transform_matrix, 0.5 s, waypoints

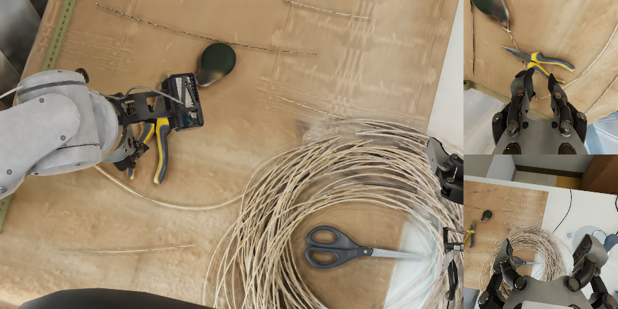R 454 -236 232, 79 14 -59, 18 -98 1, 121. L 406 179 44, 25 -17 -95, -88 -45 -15, 25. Camera 187 -11 1060, 22 6 -97, 25 -97 0
right matrix: 0.581 0.177 0.795 0.454 0.109 -0.984 0.139 -0.236 0.807 0.006 -0.591 0.232; gripper: 0.121
left matrix: 0.403 -0.880 0.250 0.406 -0.877 -0.450 -0.169 0.179 0.261 -0.151 -0.953 0.044; gripper: 0.025

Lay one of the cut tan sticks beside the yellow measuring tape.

left matrix: 0.579 -0.758 0.300 0.415 -0.785 -0.618 -0.046 0.229 0.220 -0.209 -0.953 0.037; gripper: 0.024
